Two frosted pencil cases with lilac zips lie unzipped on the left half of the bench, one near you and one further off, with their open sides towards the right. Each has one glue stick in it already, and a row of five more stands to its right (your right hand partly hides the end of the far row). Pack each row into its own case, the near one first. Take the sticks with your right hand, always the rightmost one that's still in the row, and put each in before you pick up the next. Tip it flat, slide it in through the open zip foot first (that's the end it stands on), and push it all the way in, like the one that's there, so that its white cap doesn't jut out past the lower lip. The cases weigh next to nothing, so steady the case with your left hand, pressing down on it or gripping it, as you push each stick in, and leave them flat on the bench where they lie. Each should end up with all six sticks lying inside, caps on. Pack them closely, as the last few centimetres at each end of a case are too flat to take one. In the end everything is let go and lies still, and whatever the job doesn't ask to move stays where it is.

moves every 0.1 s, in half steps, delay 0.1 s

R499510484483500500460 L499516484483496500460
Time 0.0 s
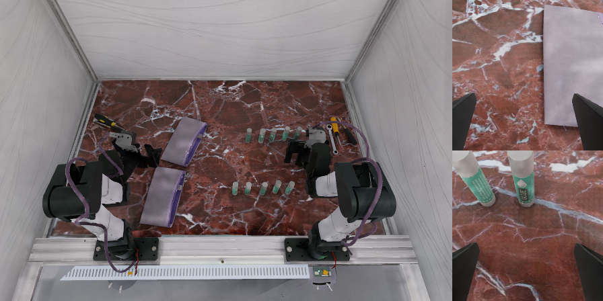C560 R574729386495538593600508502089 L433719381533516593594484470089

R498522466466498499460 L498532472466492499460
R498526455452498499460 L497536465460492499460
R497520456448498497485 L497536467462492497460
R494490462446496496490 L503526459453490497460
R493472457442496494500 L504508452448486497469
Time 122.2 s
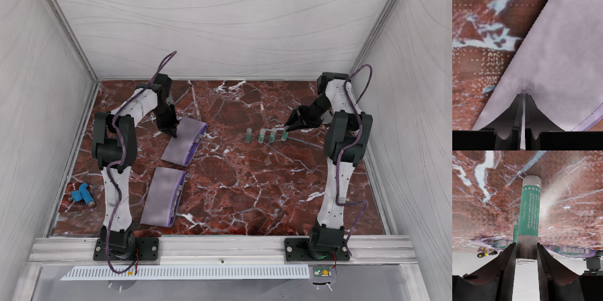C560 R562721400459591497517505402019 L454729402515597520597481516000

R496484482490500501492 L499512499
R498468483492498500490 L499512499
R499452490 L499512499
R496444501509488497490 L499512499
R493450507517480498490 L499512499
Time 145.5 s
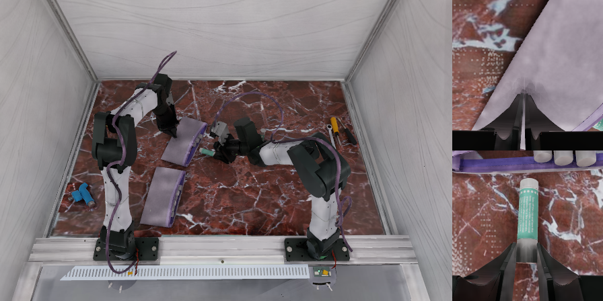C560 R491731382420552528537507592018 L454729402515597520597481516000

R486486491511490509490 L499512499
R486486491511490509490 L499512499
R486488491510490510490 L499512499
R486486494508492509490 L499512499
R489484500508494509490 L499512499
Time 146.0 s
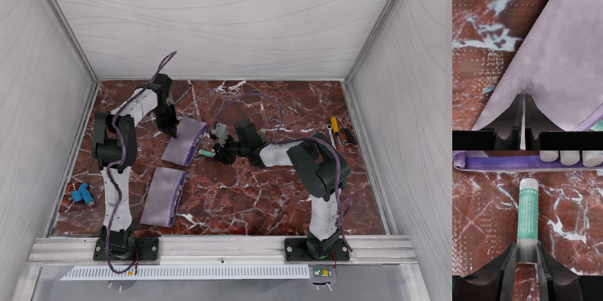C560 R490731381418551527535507593018 L454729402515597520597481516000

R491484505508498506490 L499512499
R496490504506498503490 L499512499
R499494501 L499512499
L499512499
L499512499
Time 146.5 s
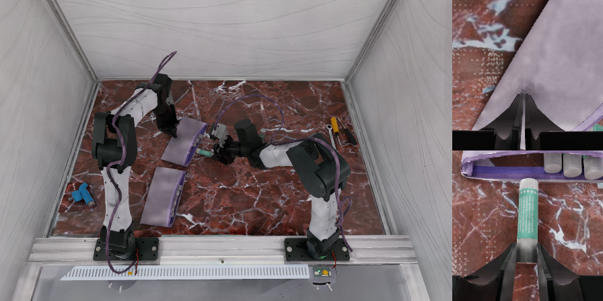C560 R489729381416548526532504595018 L454729402515597520597481516000

L499512499
R484484507498502504490 L499512499
R467470512500504508490 L499512499
R460480524501508507490 L499512499
R456492541504512504490 L499512499
R453498555506512503490 L499512499
R455506557503512503490 L499512499
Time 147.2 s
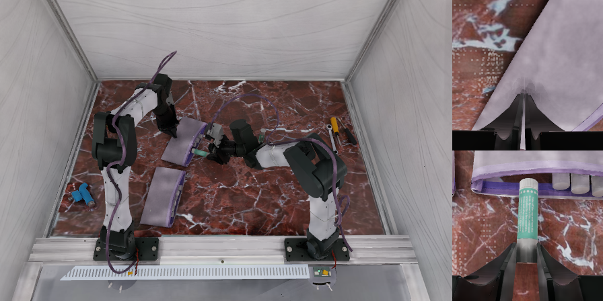C560 R484728380415546525531505595018 L454729402515597520597481516000

R455500554501510504490 L499512499
R452490551504508507490 L499512499
R456486547504508507490 L499512499
R459486541504508507490 L499512499
R471488536503510506490 L499512499
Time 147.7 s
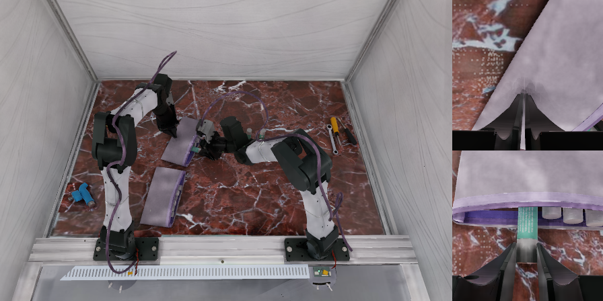C560 R476730387415545527532504595018 L454729402515597520597481516000

R476488533503510506490 L499512499
R489474524505510506517 L499512499
R495460518507512507517 L499512499
R511460514508506506515 L499512499
R527462511508502506500 L499512499
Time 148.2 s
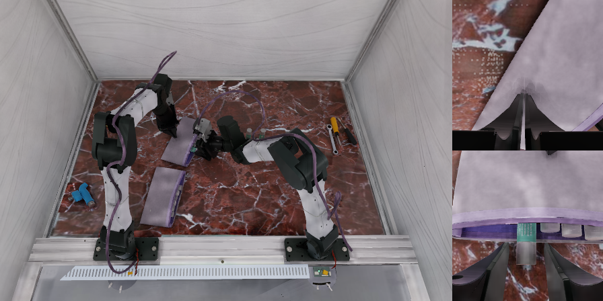C560 R473730388414543528532504595033 L454729402515597520597481516000

R542466504507502504500 L499512499
R548468501507504504500 L499512499
R545468507507506504500 L499512499
R537470510507508504500 L499512499
R509488516503508503473 L499512499
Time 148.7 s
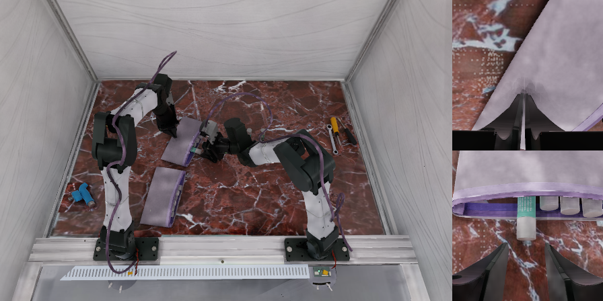C560 R480730386414543528533504594034 L454729402515597520597481516000

R489504521497512500473 L499512499
R475510523496510498481 L499512499
R468516527494510497500 L499512499
R460512527494508497500 L499512499
R460508527496508496500 L499512499
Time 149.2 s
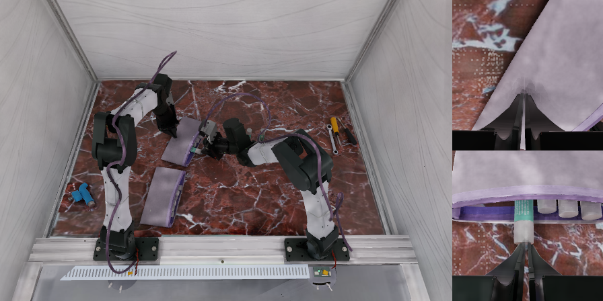C560 R477731387415543529534504594003 L454729402515597520597481516000

R464502529497508497500 L499512499
R469500529497510497500 L499512499
R479504525496510498500 L499512499
R488506522496510498500 L499512499
R516490517496514498500 L499512499
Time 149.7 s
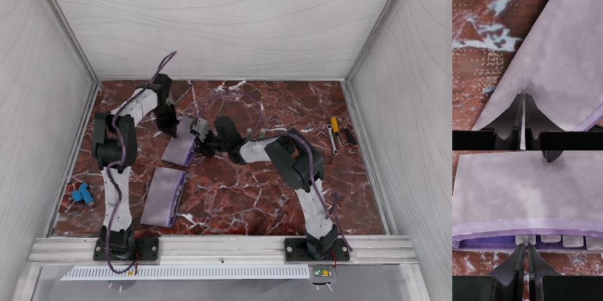C560 R471731389414543529533504594003 L454729402515597520597481516000

R541472517496516498500 L499512499
R555470511485524495500 L499512499
R564468503475532494500 L499512499
R566462506465540492500 L499512499
R569466503459544492500 L499512499
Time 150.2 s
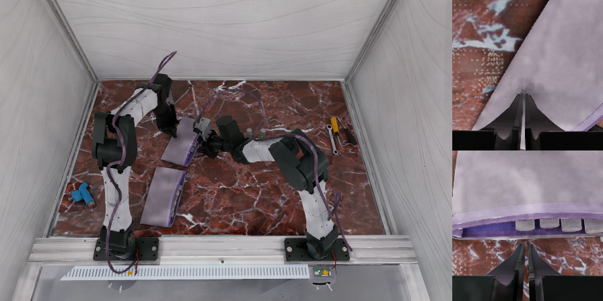C560 R475729388417546531539509592003 L454729402515597520597481516000

R569478498451546489500 L499512499
R571484496449544487500 L499512499
R567486498449544487500 L499512499
R564476503451544489500 L499512499
R559464510452544490534 L499512499
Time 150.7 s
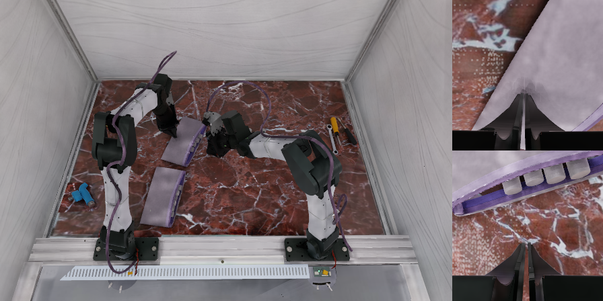C560 R485729385427560532557529577003 L454729402515597520597481516000

R559456510454542492534 L499512499
R562456510455542490525 L499512499
R563460506454542489500 L499512499
R566458503452544487500 L499512499
R569454506452546487500 L499512499
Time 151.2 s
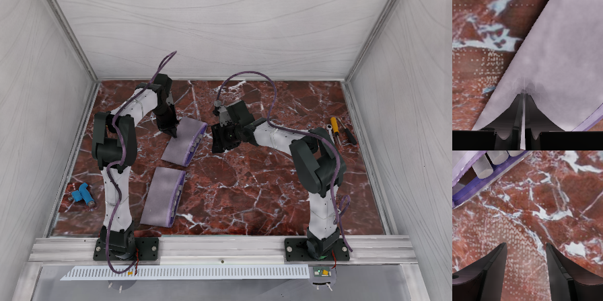C560 R494726385437572528573543554036 L454729402515597520597481516000

R573454505452548487500 L499512499
R576458505451550486500 L499512499
R578464501450550484500 L499512499
R575466498448548483500 L499512499
R575476495447548481500 L499512499
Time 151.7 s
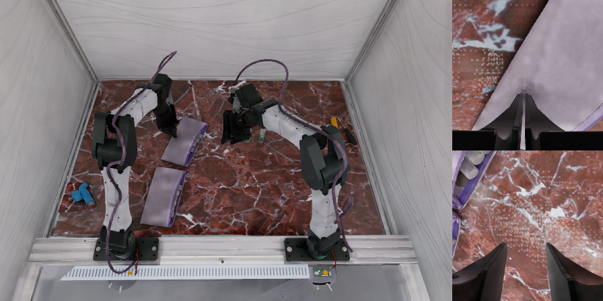C560 R504717388445580524583550524037 L454729402515597520597481516000

R577486491443546480500 L499512499
R581490487440548477500 L499512499
R580486485440546477500 L499512499
R578482484441548479500 L499512499
R578480481443548480500 L499512499
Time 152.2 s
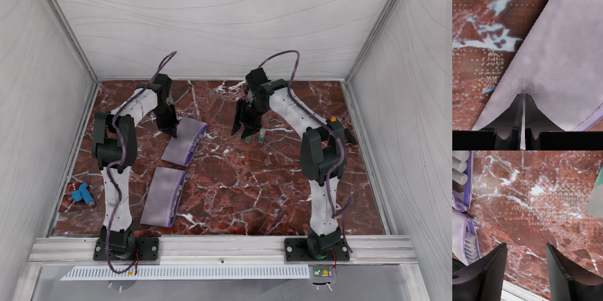C560 R514711390454588515588547491037 L454729402515597520597481516000

R578482478441548481500 L499512499
R578482478441548481500 L499512499
R573484478442550483500 L499512499
R570484475444550484500 L499512499
R564490478447552487500 L499512499
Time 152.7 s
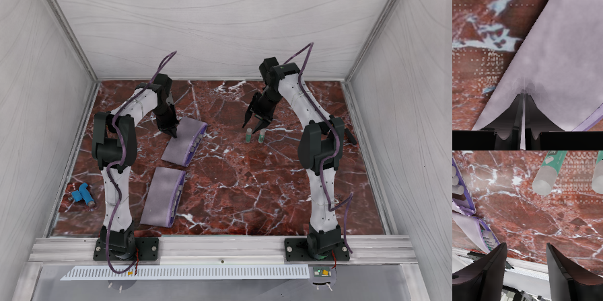C560 R525707392461592503583536458037 L454729402515597520597481516000

R558494486451554489500 L499512499
R548508499456556495500 L499512499
R541520508459558500500 L499512499
R534528509459560503500 L499512499
R528532509459558503500 L499512499
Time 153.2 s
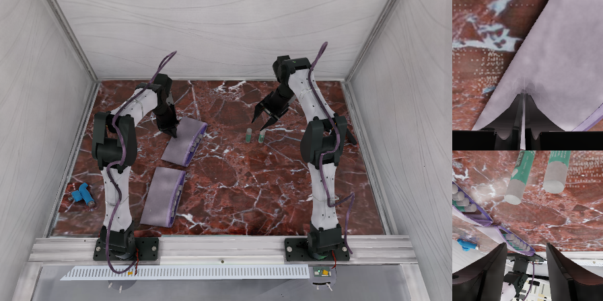C560 R532707395463593498567525430037 L454729402515597520597481516000

R521528502465546500500 L499512499
R518530496465542500500 L499512499
R519530493466538499500 L499512499
R520530492466536499500 L499512499
R521528491470530498500 L499512499
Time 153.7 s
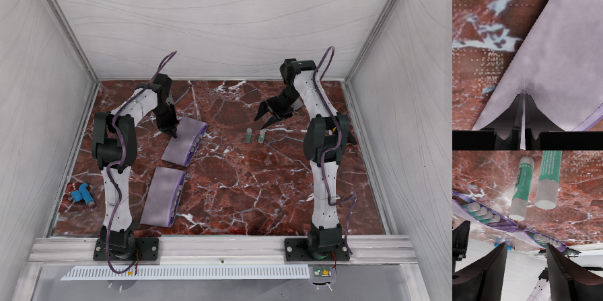C560 R534710398459591496548517414037 L454729402515597520597481516000

R519530488472524496500 L499512499
R517530484473518495500 L499512499
R517530484473516495500 L499512499
R522532482473514495500 L499512499
R522528482476514495500 L499512499
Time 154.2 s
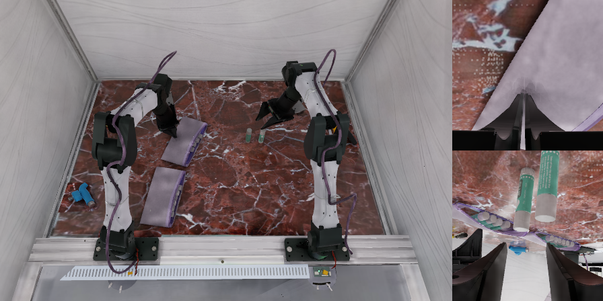C560 R535713399459591495539512409037 L454729402515597520597481516000

R520522481479512495500 L499512499
R518514481482510495500 L499512499
R515512481482508495500 L499512499
R515510481483508497500 L499512499
R515510481483508497500 L499512499
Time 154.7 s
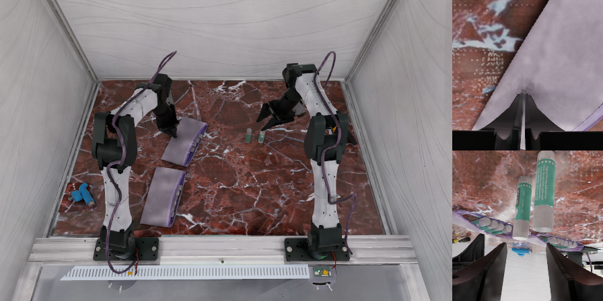C560 R536715399459591494537510408037 L454729402515597520597481516000

R515508481483506497500 L499512499
R512508481486504497500 L499512499
R506508483489502497500 L499512499
R502504490494500497500 L499512499
R500502494 L499512499
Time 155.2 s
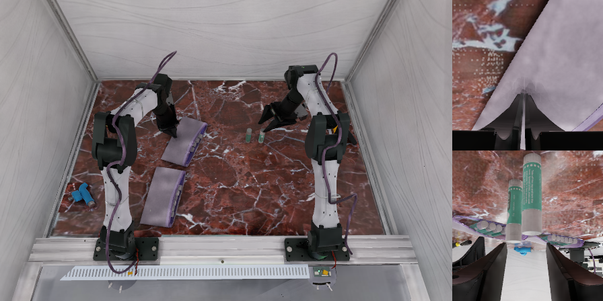C560 R538715397460591489534504406037 L454729402515597520597481516000

L499512499
L499512499
L499512499
L499512499
L499512499
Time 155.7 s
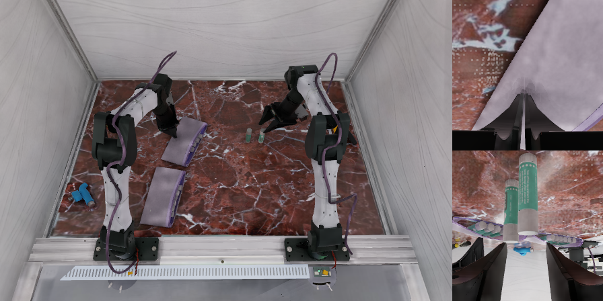C560 R538715396461591488534502406037 L454729402515597520597481516000

L499512499
L499512499
R500514506 L499512499
R498530510504500502500 L499512499
R498538510 L499512499
R498542510504500502500 L499512499
R498528513 L499512499
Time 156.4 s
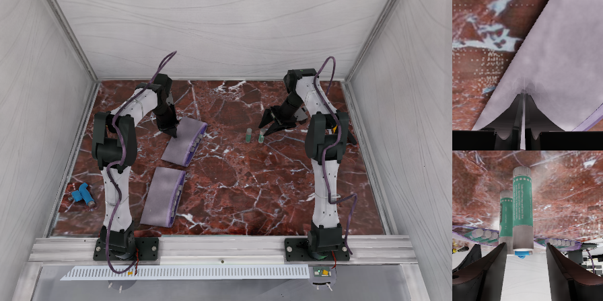C560 R539720395461591486534500406037 L454729402515597520597481516000

R497518511506500503500 L499512499
R497512511 L499512499
R497504508 L499512499
R497502508504500502473 L499512499
R497500506503500503473 L499512499
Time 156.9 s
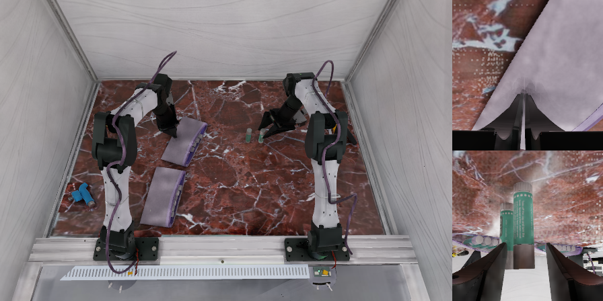C560 R539723395461591486534500406033 L454729402515597520597481516000

R496496504501500501481 L499512499
R497494503501500501492 L499512499
R497480500501500501492 L499512499
R497468497499500501492 L499512499
R500450497500498500490 L499512499
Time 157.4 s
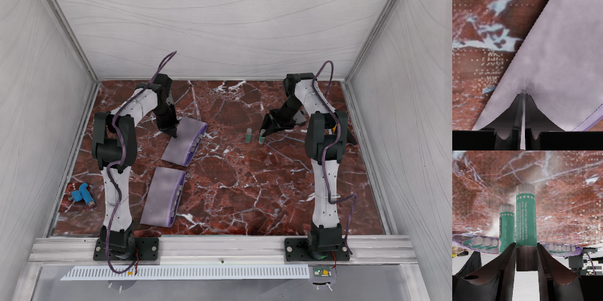C560 R539724395461591486534500406018 L454729402515597520597481516000

R499434501 L499512499
R497428514514492500490 L499512499
R494432517523486501490 L499512499
R491440522531476501490 L499512499
R484440529540470501490 L499512499
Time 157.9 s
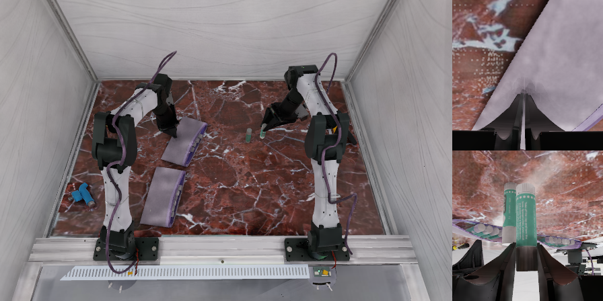C560 R539715397462592488535503406018 L454729402515597520597481516000

R474438536548464501490 L499512499
R469442537552460500490 L499512499
R465446539557458502490 L499512499
R462440544562458502490 L499512499
R458434543566458503490 L499512499
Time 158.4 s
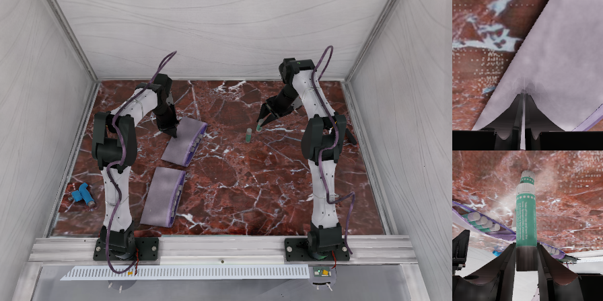C560 R535712400463593498552519417018 L454729402515597520597481516000

R454426538571458505490 L499512499
R450424525569456506490 L499512499
R447426523572454506490 L499512499
R444434517572452506490 L499512499
R445444511572452506490 L499512499
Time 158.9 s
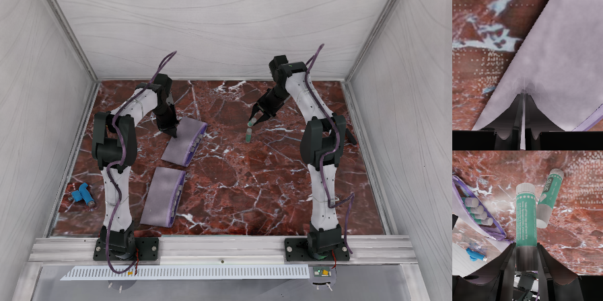C560 R527710401461591512569538439018 L454729402515597520597481516000

R443450504569452506490 L499512499
R442452503572450506490 L499512499
R443454501571452508490 L499512499
R443456498571454508490 L499512499
R445456500571454508490 L499512499
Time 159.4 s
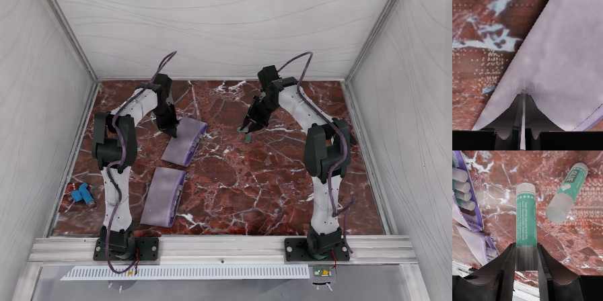C560 R519713394455587520582549470018 L454729402515597520597481516000

R445458500569456509490 L499512499
R445458503569456509490 L499512499
R443460504569456509490 L499512499
R442460505569456509490 L499512499
R440458507570456511490 L499512499
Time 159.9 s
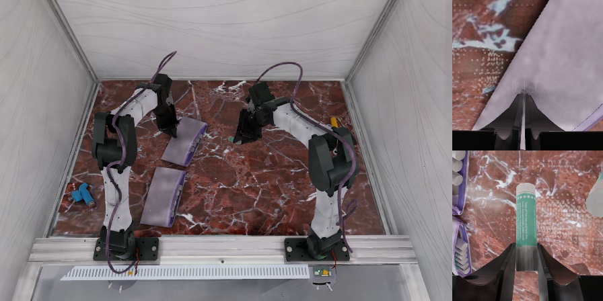C560 R512718385449582526585552502018 L454729402515597520597481516000

R440458510572456512490 L499512499
R442456511573456513490 L499512499
R440456515575456515490 L499512499
R437454518575454515490 L499512499
R436452519576454516490 L499512499
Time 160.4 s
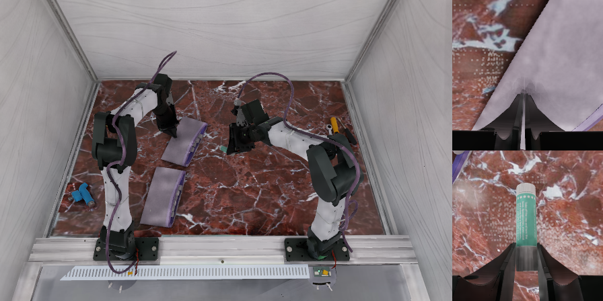C560 R505724379442576530580548535018 L454729402515597520597481516000

R434450521574454518490 L499512499
R436448522576454519490 L499512499
R436444525576454519490 L499512499
R438440528576452522490 L499512499
R438440528574452521490 L499512499
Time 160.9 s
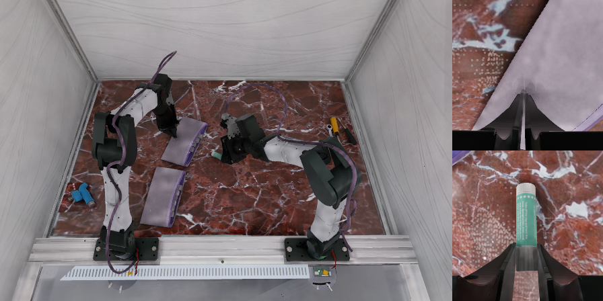C560 R499729376434568532568535565018 L454729402515597520597481516000

R440444527569454520490 L499512499
R441452522565456519490 L499512499
R444462514558458517490 L499512499
R449474507548462516490 L499512499
R456472509538470514490 L499512499
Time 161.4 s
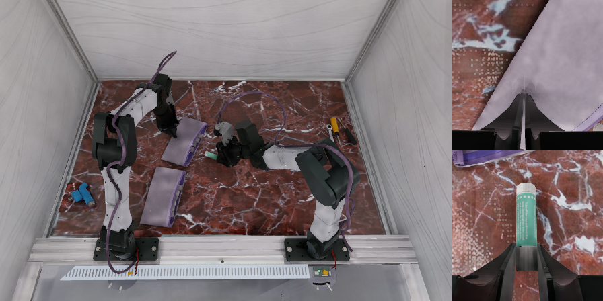C560 R494730377425557533550518585018 L454729402515597520597481516000

R457468507532474514490 L499512499
R459464509531478515490 L499512499
R462466506528480515490 L499512499
R463472502524482513490 L499512499
R463472499521482513490 L499512499
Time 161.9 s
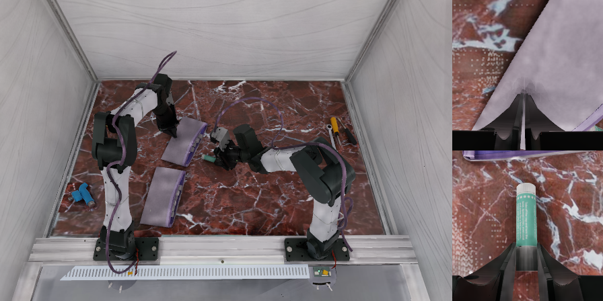C560 R492732376422555530541510590018 L454729402515597520597481516000

R465472500518484513490 L499512499
R468474498517484512490 L499512499
R470476498514486512490 L499512499
R473476498514488512490 L499512499
R475476499512488510490 L499512499
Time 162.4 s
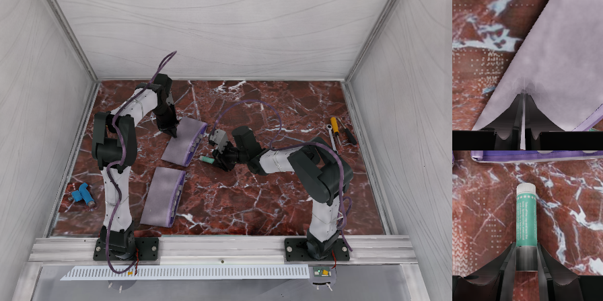C560 R490732375420553528538508592018 L454730402515597520597481516000

R476476501512490510490 L499512499
R476476501512490510490 L499512499
R476476501512490510490 L499512499
R477476502511490512490 L499512499
R479476504510492510490 L499512499
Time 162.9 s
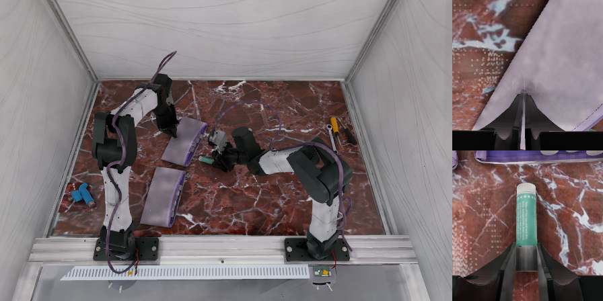C560 R489732374419552528536507593018 L454730402515597520597481516000

R484476507508494509490 L499512499
R488480508508496506490 L499512499
R491484508507498504490 L499512499
R496488507 L499512499
R497490506 L499512499
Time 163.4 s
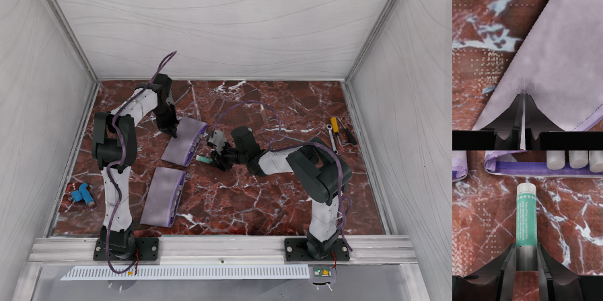C560 R487730374417549526533505594018 L454730402515597520597481516000

R498494504 L499512499
R500496503 L499512499
R500496503 L499512499
R500496503 L499512499
R500496503 L499512499
R499496501 L499512499
R500496503 L499512499
R500496503 L499512499
R500496503 L499512499
R500496503 L499512499
R500496503 L499512499
R509466536506514500490 L499512499
R515436568513526499490 L499512499
R510430560511522500490 L499512499
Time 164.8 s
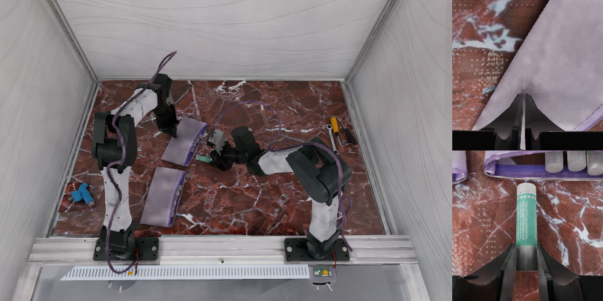C560 R487729375417548528534504594018 L454730402515597520597481516000

R502432540510514505490 L499512499
R498470510504504504490 L499512499
R497510491496500501490 L499512499
R499520490 L499512499
R500528486492498500490 L499512499
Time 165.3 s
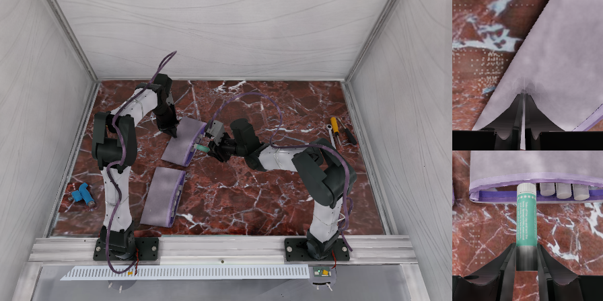C560 R486721381417545534538499593018 L454730402515597520597481516000

R499536482492496500490 L499512499
R498542477490496498490 L499512499
R498546474490496498490 L499512499
R499544476490496498490 L499512499
R504544475490496498490 L499512499
R504544475489496497490 L499512499
R506546472487496495490 L499512499
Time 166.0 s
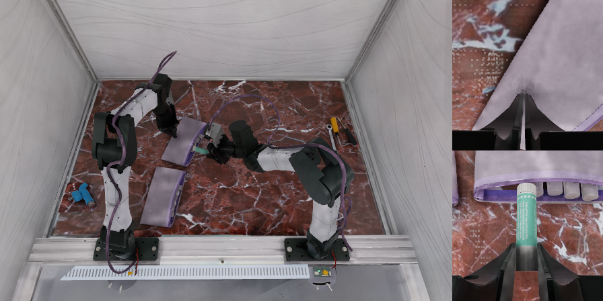C560 R484723379417545532536499593018 L454730402515597520597481516000

R505548470487496495490 L499512499
R508544473489496497490 L499512499
R508544476489498497490 L499512499
R508540479489498497490 L499512499
R508536482490498498490 L499512499
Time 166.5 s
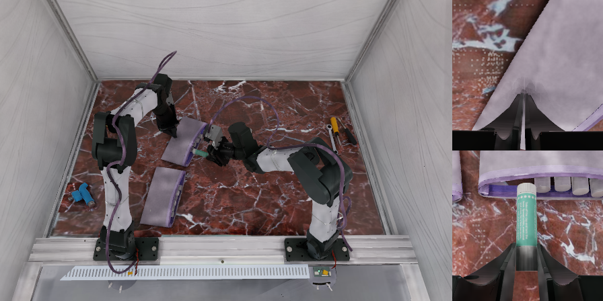C560 R484725378417546530535501594018 L454730402515597520597481516000

R506532483490498498490 L499512499
R506532483490498498490 L499512499
R508530485492500497490 L499512499
R506520489 L499512499
R502506496 L499512499
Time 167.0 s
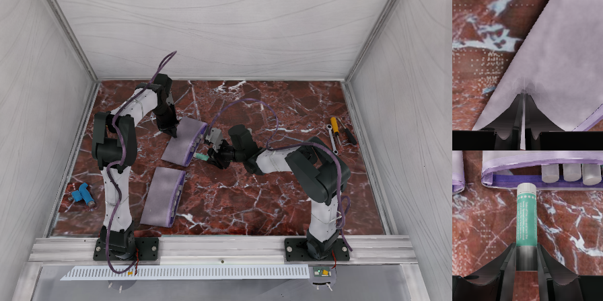C560 R485729376417549528534504594018 L454730402515597520597481516000

L499512499
R497496503 L499512499
R499496501 L499512499
L499512499
L499512499
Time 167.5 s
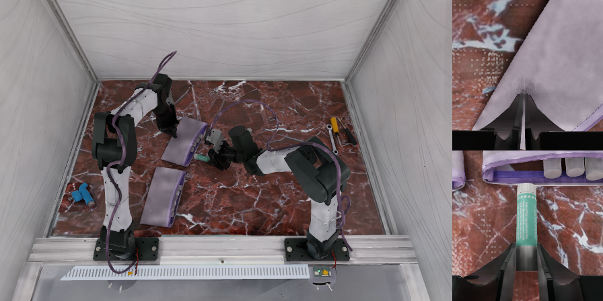C560 R485729375417549528534505594018 L454730402515597520597481516000

R488488519504504502490 L499512499
R478478538510510502490 L499512499
R465488541508508503490 L499512499
R455496543508508503490 L499512499
R459502541506506503490 L499512499
R465506539501506499490 L499512499
R465492547504506502490 L499512499
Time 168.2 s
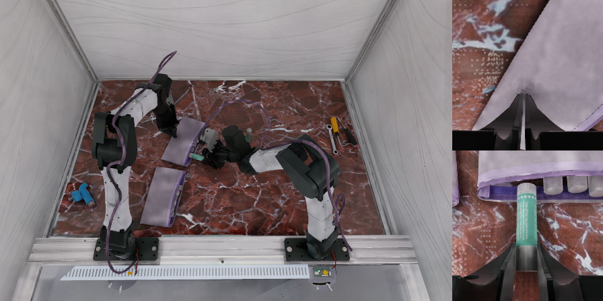C560 R479732378417548529535504594018 L454730402515597520597481516000

R463486551504506502490 L499512499
R468490542504506502490 L499512499
R471492533 L499512499
R477494522 L499512499
R481492518503502500490 L499512499
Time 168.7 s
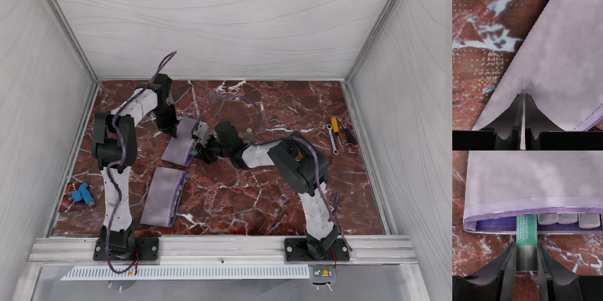C560 R473732383416546530535503594018 L454730402515597520597481516000

R495474515507498502517 L499512499
R509458516511494503517 L499510499
R519454515513496505515 L499512499
R528450509514496506500 L499512499
R545454504511500506500 L499510499
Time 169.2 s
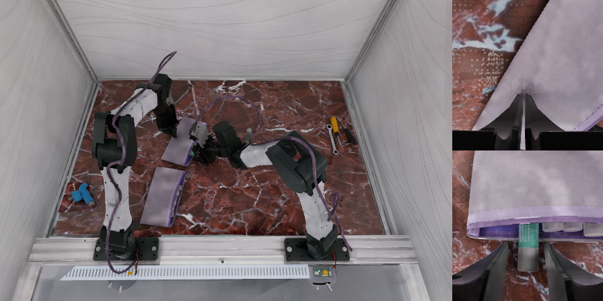C560 R472732383415545528533503594034 L454730402515597520597481516000

R554456499511500506500 L499510499
R548460501510502505500 L499510499
R540462504510502505500 L499510499
R512480513506506500473 L499510499
R491498517501508499473 L499510499
